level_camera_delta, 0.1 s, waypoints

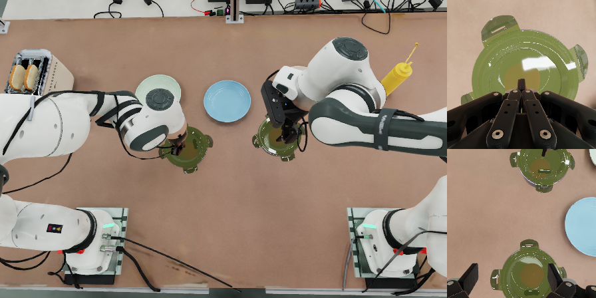R 135 774 326, -29 95 -7, -24 0 97, 88. L -183 943 330, -1 100 0, 18 0 98, 0. Camera 1041, -3 95 32, 100 3 0

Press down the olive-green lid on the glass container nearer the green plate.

R500498500500501500501 L511509506500500498501
